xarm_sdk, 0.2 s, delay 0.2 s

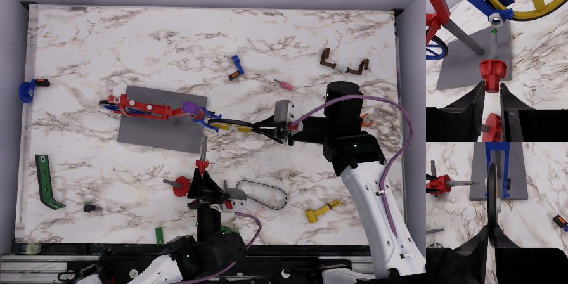R 393 -111 178, 14 94 -31, 99 -15 0, 10. L 282 20 117, 98 0 -21, -10 -88 -47, 15. Camera 301 0 853, 8 -1 -100, 0 -100 1
right.set_servo_cartesian([393.2, -111.0, 178.0, 179.8, -71.8, 81.7])
right.set_gripper_position(96)
left.set_servo_cartesian([282.2, 19.9, 117.2, -113.9, -59.0, -69.4])
left.set_gripper_position(148)

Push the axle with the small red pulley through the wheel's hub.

right.set_servo_cartesian([402.3, -86.3, 177.7, 178.2, -72.0, 81.6])
right.set_gripper_position(0)
left.set_servo_cartesian([282.4, 18.8, 119.1, -114.1, -59.4, -69.3])
left.set_gripper_position(0)
